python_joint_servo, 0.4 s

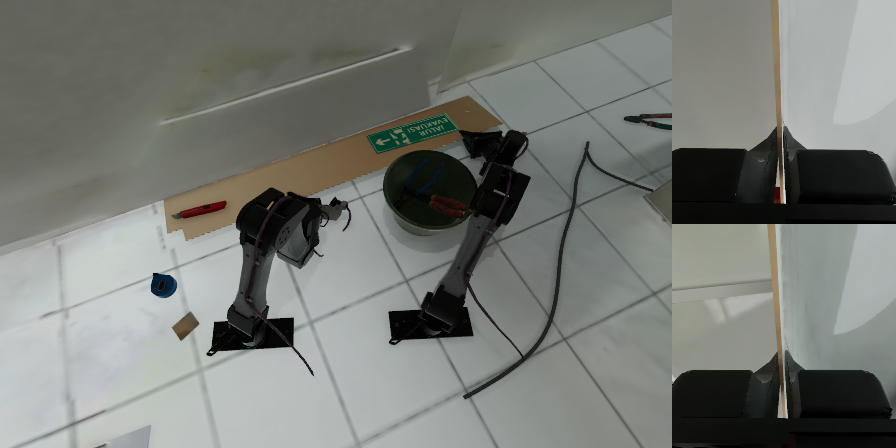R joints -32 156 109 31 -42 78, 615 -453 34, 96 19 -21, -20 -6 -98, 3. L joints -31 124 32 76 -36 78, 407 128 34, 97 9 -23, -22 -7 -97, 4. Camera -173 11 945, 46 -1 -89, -6 -100 -2
right.servo_j([-0.559, 2.720, 1.895, 0.542, -0.733, 1.358])
right.gripper.move(0.003)
left.servo_j([-0.549, 2.168, 0.555, 1.333, -0.629, 1.359])
left.gripper.move(0.004)

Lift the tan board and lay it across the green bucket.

right.servo_j([-0.566, 2.666, 1.859, 0.589, -0.750, 1.408])
right.gripper.move(0.000)
left.servo_j([-0.565, 2.065, 0.530, 1.309, -0.643, 1.397])
left.gripper.move(0.000)
